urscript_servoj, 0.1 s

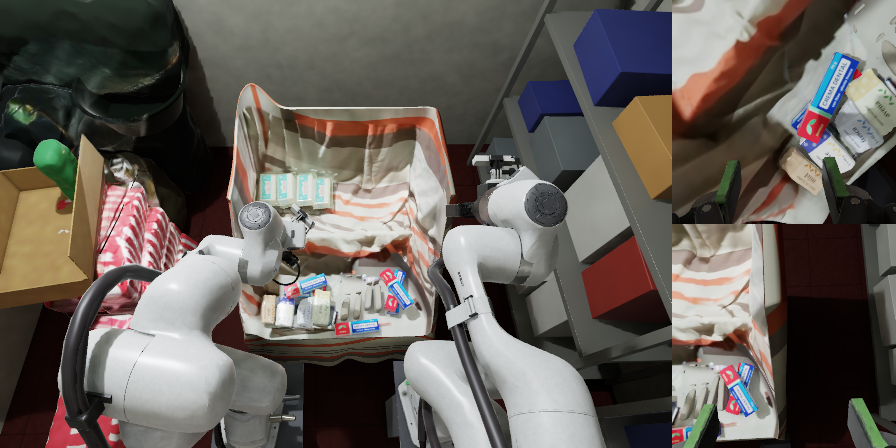R joints -4 -63 -6 -160 -3 126 -6, 349 -313 407, 48 -2 -87, -1 -100 2, 91. L joints -16 -24 4 -169 1 157 34, 361 163 155, 18 -7 -98, -71 -70 -8, 62. Camera -135 39 1240, 48 -3 -88, -3 -100 1
servoj([-0.0721, -1.1013, -0.1076, -2.7898, -0.0538, 2.1993, -0.0997]) # right
rq_move(1) # right
servoj([-0.2876, -0.4155, 0.0729, -2.9537, 0.0101, 2.7345, 0.6000]) # left
rq_move(81) # left

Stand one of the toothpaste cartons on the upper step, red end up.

servoj([-0.5158, -0.1725, 0.2966, -2.9683, -0.1406, 2.8793, 1.0807]) # left
